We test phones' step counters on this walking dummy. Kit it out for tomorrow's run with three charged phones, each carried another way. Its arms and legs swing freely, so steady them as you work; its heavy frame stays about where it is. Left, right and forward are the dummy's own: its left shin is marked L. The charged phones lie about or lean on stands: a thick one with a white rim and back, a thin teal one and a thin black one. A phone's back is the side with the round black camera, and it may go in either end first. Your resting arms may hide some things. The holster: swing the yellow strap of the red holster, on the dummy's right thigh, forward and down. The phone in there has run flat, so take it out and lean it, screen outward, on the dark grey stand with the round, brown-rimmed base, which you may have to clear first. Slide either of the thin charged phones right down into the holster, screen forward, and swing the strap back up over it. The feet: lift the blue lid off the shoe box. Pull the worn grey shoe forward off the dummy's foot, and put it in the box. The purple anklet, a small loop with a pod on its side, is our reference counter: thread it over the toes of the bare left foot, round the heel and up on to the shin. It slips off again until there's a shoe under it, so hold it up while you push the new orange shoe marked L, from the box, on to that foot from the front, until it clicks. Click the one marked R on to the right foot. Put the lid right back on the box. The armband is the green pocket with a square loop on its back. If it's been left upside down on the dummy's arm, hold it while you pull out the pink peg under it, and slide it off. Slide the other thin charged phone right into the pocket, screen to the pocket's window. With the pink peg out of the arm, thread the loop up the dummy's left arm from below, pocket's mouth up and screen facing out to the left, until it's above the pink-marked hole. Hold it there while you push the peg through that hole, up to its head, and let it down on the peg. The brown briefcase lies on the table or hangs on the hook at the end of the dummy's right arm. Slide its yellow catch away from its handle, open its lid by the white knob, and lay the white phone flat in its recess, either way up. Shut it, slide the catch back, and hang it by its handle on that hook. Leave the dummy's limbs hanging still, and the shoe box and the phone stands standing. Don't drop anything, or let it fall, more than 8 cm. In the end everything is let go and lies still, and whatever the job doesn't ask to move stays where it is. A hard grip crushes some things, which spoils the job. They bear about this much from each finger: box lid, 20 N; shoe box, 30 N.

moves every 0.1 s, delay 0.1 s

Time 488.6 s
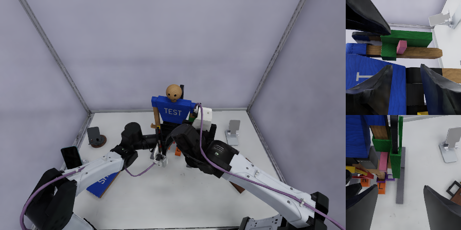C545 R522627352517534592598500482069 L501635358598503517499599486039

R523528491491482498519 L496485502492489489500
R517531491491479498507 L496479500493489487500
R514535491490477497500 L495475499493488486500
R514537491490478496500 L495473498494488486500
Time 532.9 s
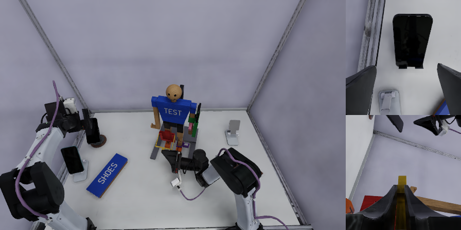C545 R479672356401504515491406467012 L376654384484563576598499522086

L492494457
L493497456497499501500
L495501456497499500500
L496506457496499500500
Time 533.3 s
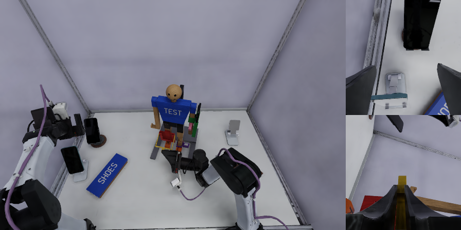C545 R479672356401504515491406467012 L374650370481563576597500524086

L494511458496499500500
L493514462496500500500
L493517467496500500500
L494516473497501500500
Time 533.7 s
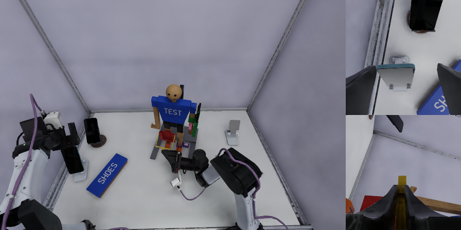C545 R479672356401504515491406467012 L373651357480564574597501526086

L497512484
L497511488
L497510490498501500500
L497512489
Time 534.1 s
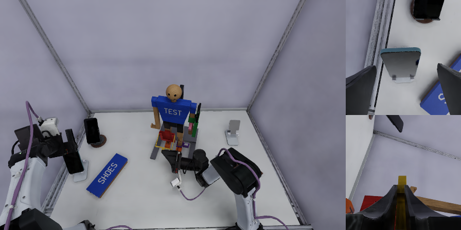C545 R479672356401504515491406467012 L373653350480565573597501526086

L496511490
L497510491
L496510492
L496510492
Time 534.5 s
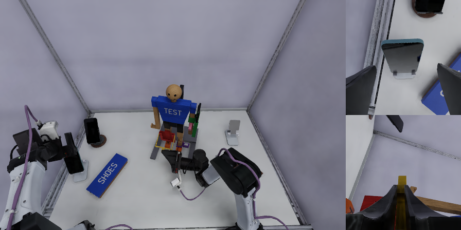C545 R479672356401504515491406467012 L373655347480565573597501526086

L496509493
L497507495
L497505498
L497505500
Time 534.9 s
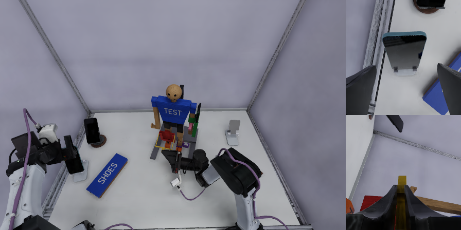C545 R479672356401504515491406467012 L373656345480566573597501526086

L497505501
L497506501
L497505501
L497505501
L497505501
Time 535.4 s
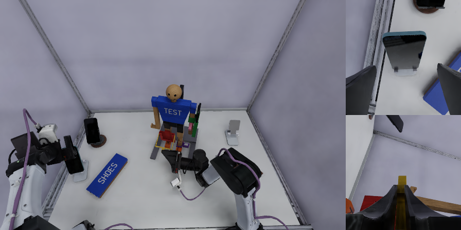C545 R479672356401504515491406467012 L372656345480565573597501526086

L498505501
L499505502
L499503502
L499500501
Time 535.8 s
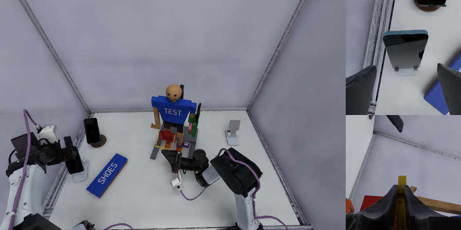C545 R479672356401504515491406467012 L372658344480567572597501525086

L499498502
L499497501
L499498501
L500498501
L500498501
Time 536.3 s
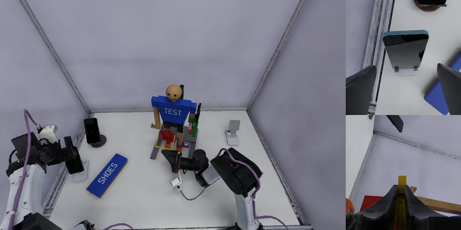C545 R479672356401504515491406467012 L372658345480567572597501525086

hold
hold
L499505508500499500500
L497510514
L497513517499498500500
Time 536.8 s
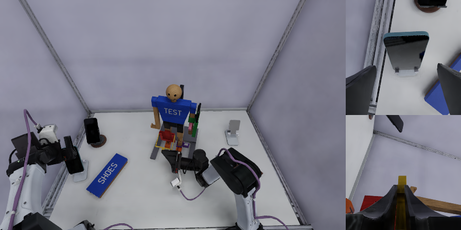C545 R479672356401504515491406467012 L371658345480566572597501525086

L497515516
L498512514
L497509511500497500500
L497508509500497500500
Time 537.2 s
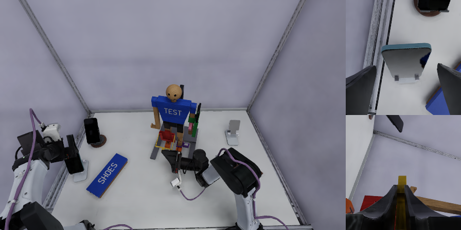C545 R479672356401504515491406467012 L370662350481567572597501525086

L498507506
L498507506
L499508506
L499509507
